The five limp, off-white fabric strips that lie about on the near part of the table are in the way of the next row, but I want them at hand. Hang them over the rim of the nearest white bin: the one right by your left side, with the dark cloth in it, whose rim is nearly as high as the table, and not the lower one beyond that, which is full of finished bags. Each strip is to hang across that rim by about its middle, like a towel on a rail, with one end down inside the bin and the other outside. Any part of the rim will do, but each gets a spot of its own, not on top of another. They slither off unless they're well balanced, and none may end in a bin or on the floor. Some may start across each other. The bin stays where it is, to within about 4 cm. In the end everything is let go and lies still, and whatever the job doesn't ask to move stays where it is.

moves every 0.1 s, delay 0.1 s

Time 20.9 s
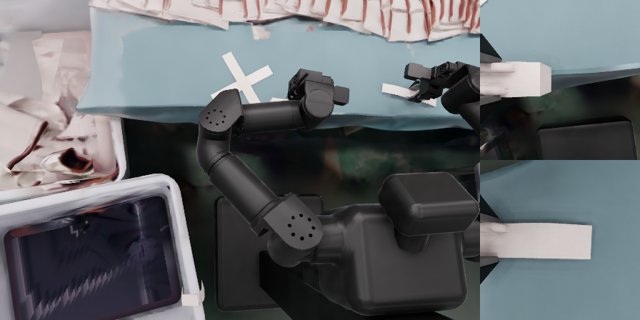C578 R701785353501600500518500598034e726708276 L580770329500600501488501401032e515708289

R445501501499494501490 L445501459500508501490
R445500500499494500490 L446502458500507500490
R445500499500494500490e475515516 L447503455499505500490
R444500499500495500490e473516516 L447503455499503500490
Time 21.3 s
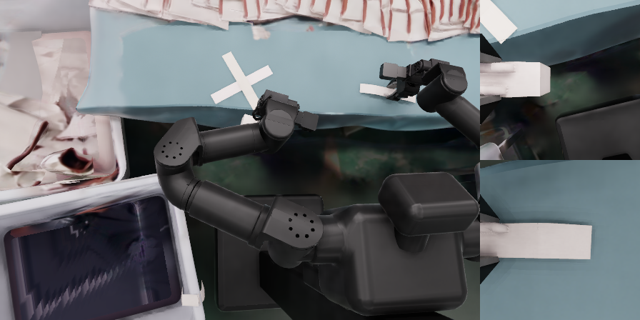C578 R679784353501600500510500599034e718712283 L557771313500600501476501403032e493701267

R444502496500495501490 L450503452
R444502496500495501490 L451503451
R446501496499496500490 L454504448499499501490
R446500497499495500490 L455504445499497501490
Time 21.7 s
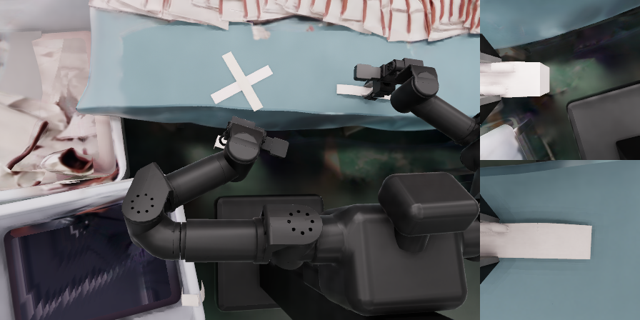C578 R657785352501600500504500600034e707717290 L536772294500600502474502403032e482687238

R447500497500496500490 L459504442499495500490
R447500496500496500490 L461505440498494500490e516445444
R446501494500496500490 L465506438498493500490e522444455
R447500494500496500490 L467505436498492501490
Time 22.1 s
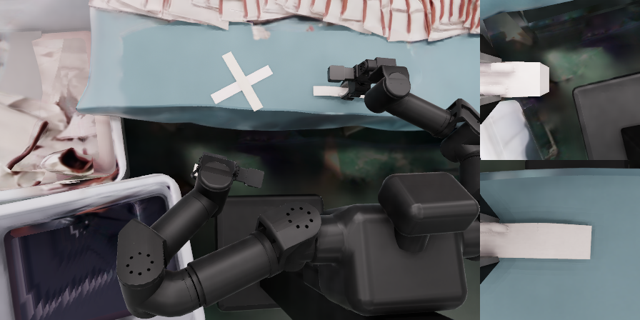C578 R635785351500600500498500600034e692719296 L520774272501600503480503402032e486668211

R450502493500496500490 L473506432497490501490
R454502494 L476506431497488501490
R464504495500498500490 L480506430498487500490
R473505497 L483506428498487500490e525465495
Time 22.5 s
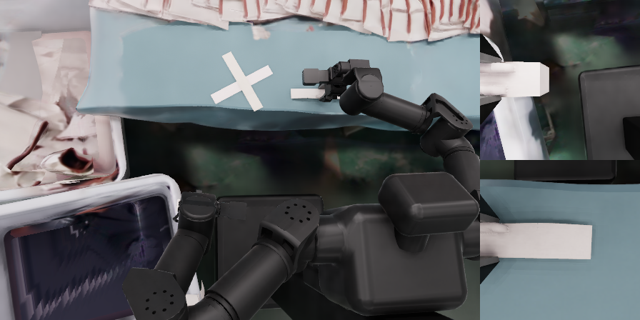C578 R616785348500600500494500600034e677720299 L509776246500600503495503400032e497650198

R486506499500499499521 L489506427498486500490e518471503
R492506498500499500521 L493506425497486500490
R498504499500499500519 L498511430497488500490
R499502499499500500506 L501516435497490500490
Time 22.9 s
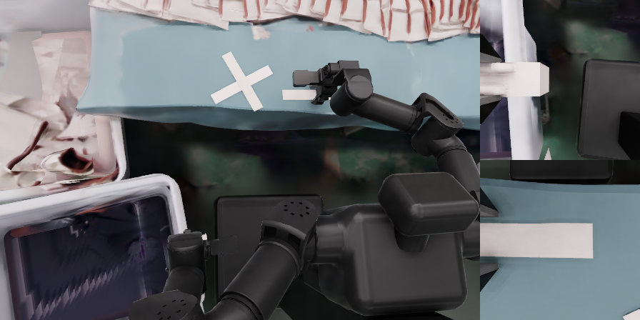C578 R610787348500600501493499600050e672720300 L505779219499600503514503401032e504641196

L505523446498494499490e486516503
L507529455499496499490e479526505
R498500499 L508532467
R498500499 L506533476
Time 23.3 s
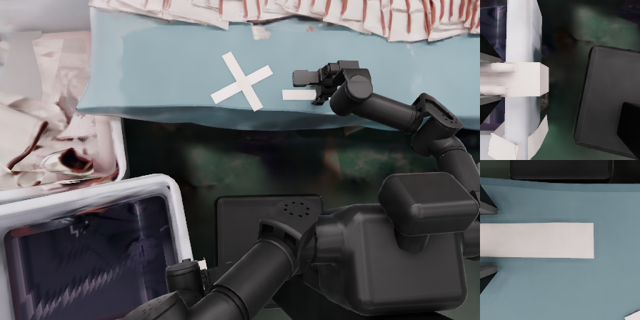C578 R611787348500600500493500600054e672720300 L506788199499600502522502403032e500647196

L504528488
L502523493
L501515498499501500523
L500508499499501500523e493510506
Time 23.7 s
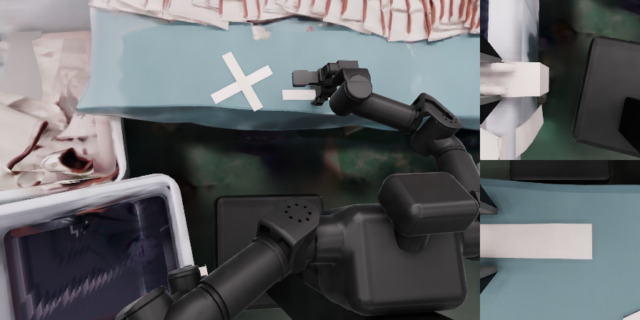C578 R610787348500600500493500600054e671720300 L507799194499600501522501403033e495658196

L500503500500500500520
L500501498500500500505
L499500498
hold
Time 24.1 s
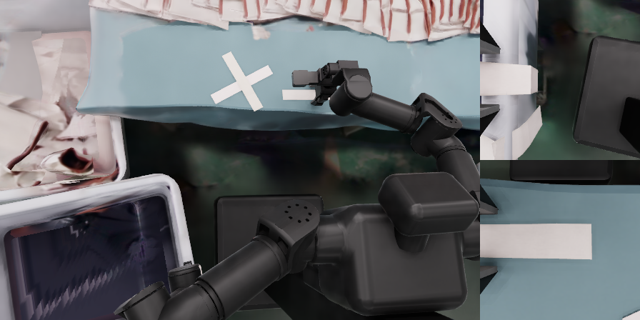C578 R610787348500600500493500600054e671720300 L507800194499600501522501402054e493660197

hold
hold
hold
hold
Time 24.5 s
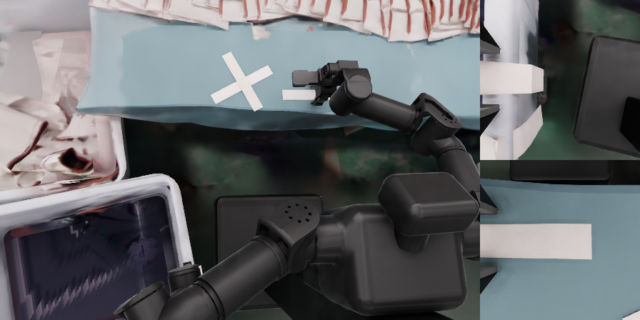C578 R610787348500600500493500600054e671720300 L507800194499600501522501402054e493659197

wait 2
R500496500 L500496500
R500492500 L500492500
R507486500 L499482506
R514482500 L498474511
R528479502501503499500 L495469524
